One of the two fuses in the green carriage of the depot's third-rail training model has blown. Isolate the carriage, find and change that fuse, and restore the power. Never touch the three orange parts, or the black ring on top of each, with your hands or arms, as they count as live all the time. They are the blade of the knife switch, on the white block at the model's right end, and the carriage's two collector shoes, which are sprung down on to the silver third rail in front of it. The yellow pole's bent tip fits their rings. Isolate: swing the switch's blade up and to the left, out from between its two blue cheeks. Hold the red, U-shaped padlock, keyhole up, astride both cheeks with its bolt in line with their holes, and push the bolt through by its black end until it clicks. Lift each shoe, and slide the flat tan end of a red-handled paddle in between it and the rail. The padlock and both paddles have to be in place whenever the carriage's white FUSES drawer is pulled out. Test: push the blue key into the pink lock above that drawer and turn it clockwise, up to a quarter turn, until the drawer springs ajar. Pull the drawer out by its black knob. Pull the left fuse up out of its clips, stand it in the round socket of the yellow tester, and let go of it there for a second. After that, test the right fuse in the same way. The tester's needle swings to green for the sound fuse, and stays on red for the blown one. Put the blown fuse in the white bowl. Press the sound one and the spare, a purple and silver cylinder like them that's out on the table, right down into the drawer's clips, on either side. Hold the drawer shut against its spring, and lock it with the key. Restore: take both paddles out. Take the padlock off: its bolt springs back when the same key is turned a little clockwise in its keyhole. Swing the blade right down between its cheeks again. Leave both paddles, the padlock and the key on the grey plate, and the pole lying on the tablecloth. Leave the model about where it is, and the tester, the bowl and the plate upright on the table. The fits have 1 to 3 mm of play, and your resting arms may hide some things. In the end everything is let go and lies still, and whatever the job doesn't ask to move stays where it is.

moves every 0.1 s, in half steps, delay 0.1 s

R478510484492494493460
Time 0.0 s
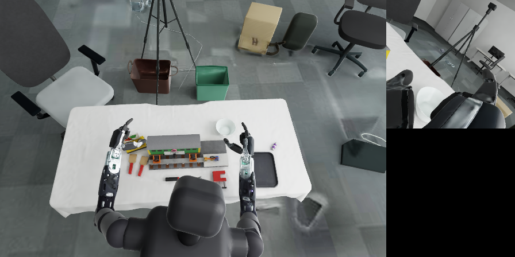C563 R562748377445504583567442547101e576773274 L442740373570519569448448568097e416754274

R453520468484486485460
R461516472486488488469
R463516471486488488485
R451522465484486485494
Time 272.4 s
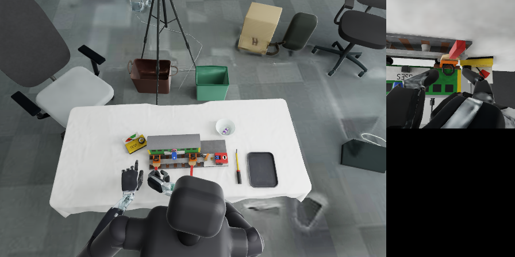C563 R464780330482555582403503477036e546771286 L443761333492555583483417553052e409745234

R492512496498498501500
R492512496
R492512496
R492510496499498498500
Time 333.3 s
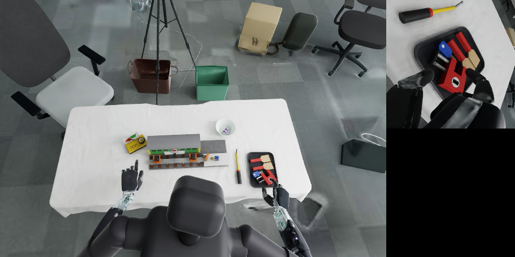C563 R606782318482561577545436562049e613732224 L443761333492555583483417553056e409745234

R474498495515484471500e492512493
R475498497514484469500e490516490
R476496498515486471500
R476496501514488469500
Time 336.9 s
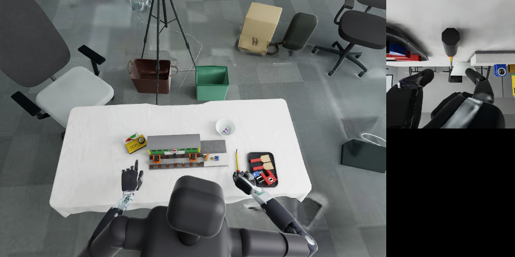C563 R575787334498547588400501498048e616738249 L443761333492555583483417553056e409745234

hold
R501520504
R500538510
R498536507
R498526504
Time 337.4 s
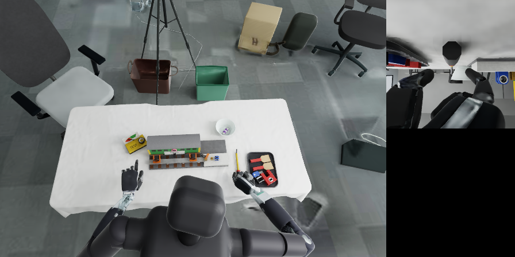C563 R575792335499547588400501498048e615741250 L443761333492555583483417553056e409745234

R498524501
R498524501
R498514501500500500460
R498504501500500500460
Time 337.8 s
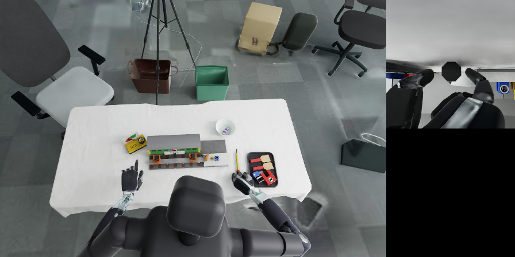C563 R575797335499547588400501498034e614745250 L443761333492555583483417553056e409745234

R500500500500498500484
R500500500500500500486
R500498500500500500486
R500498500500500500486
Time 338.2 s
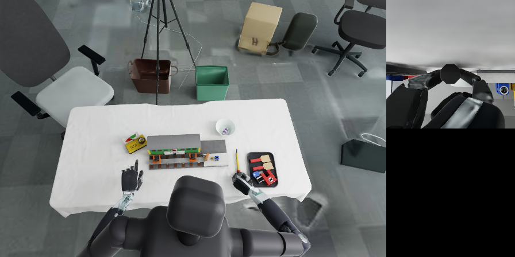C563 R575798335499547588400501498019e614744250 L443761333492555583483417553056e409745234

R500476500
R500454500
R500444500
R499446498
R500468500
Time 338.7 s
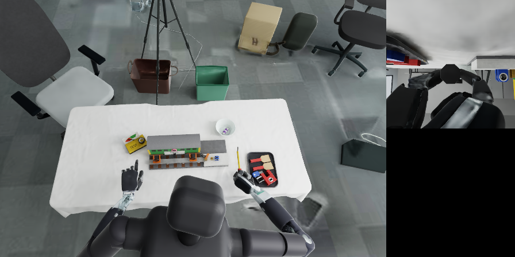C563 R575787335499547588400501498019e616740250 L443761333492555583483417553056e409745234

R500490500
hold
hold
R481490479491498502490
R465480457484498505490
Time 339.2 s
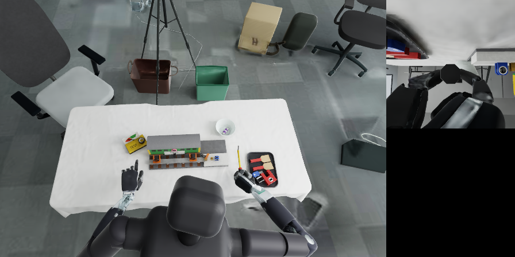C563 R574786334499548588400501498019e617737249 L443761333492555583483417553056e409745234

R460476450482496506490
R457476450479496506490
R455474451478496504490
R458474454480496503490
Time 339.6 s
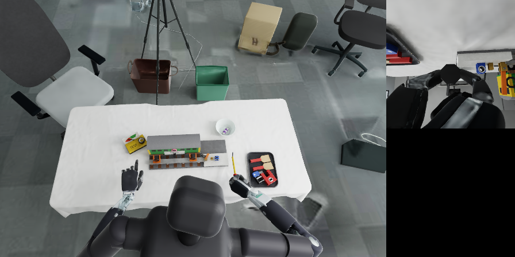C563 R564781323494562578400496496019e618732248 L443761333492555583483417553056e409745234

R456474458480496503490
R449474459476494505490
R453476465479494506490
R451474472478494504490
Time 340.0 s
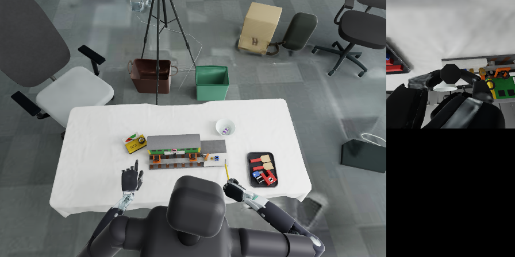C563 R556777316491573568400493494019e619731248 L443761333492555583483417553056e409745234

R442470473474492505490
R455474484484494505490
R456474495483494508490
R446470498474492512490e483538553
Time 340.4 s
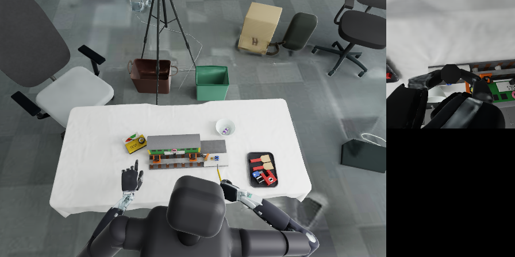C563 R547772311486583554401489492019e617736253 L443761333492555583483417553056e409745234

R462476506487494510490e489520541
R476480518491498512490
R474482522485500516490
R474482525488498514490
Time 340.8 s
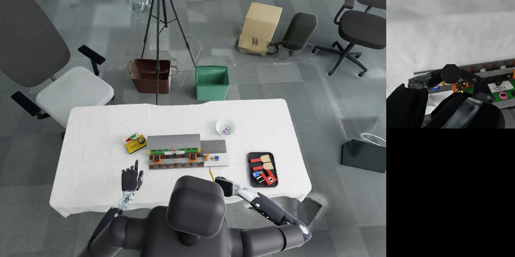C563 R539768312477588541403479491019e614742260 L443761333492555583483417553056e409745234

R486488515495498506490
R494492515496500508490
R493494518494502509490e499494516
R493492518497502510490e499494516
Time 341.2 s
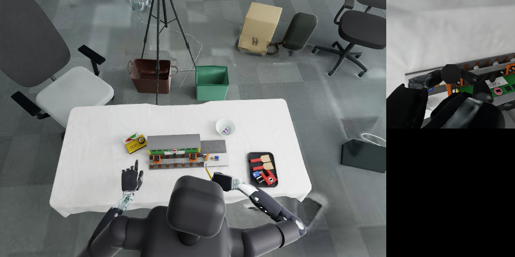C563 R536765315470588536405471491019e612744265 L443761333492555583483417553056e409745234

R495494514498500507490
R495496514496500508490
R495494514496500508490
R497494512496500505490
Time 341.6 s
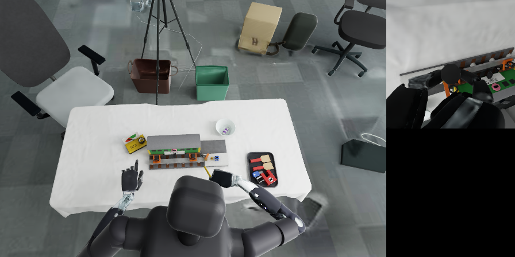C563 R535764318465587534406466493019e612744267 L443761333492555583483417553056e409745234

R496494511498500507490
R496496508
R498498504e502490506
Re504490505
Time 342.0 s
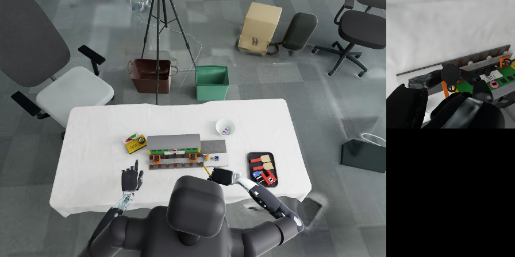C563 R534763320462587533408462493019e611745268 L443761333492555583483417553056e409745234

hold
hold
hold
R499496516
R499494531
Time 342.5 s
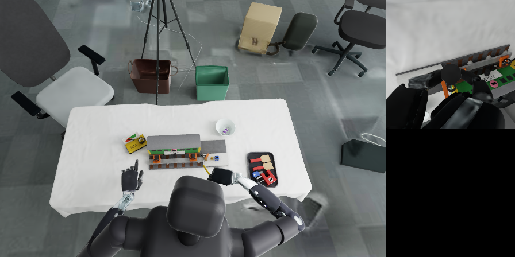C563 R534763321462587533408462493019e611744270 L443761333492555583483417553056e409745234

R498492534
R497492530
R505490526
R514490522
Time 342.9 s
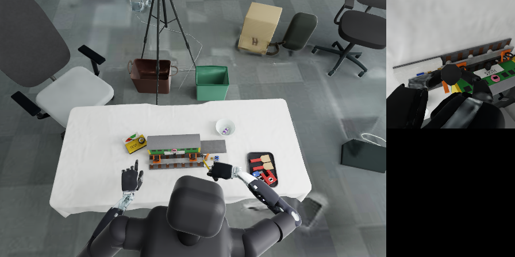C563 R535762327462587533408462493019e610743273 L443761333492555583483417553056e409745234

R528496514e516470495
R536500508e522464486
R532502503
R524508502
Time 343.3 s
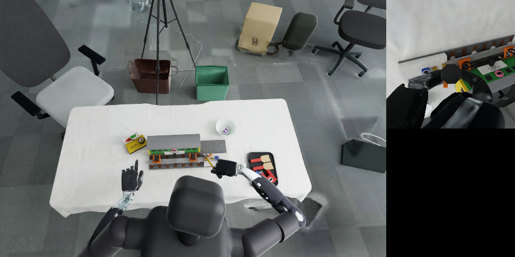C563 R540761329462586533408462493019e612740272 L443761333492555583483417553056e409745234

R521512501
R518512501
R514508502e509478496
R511508502e509474498
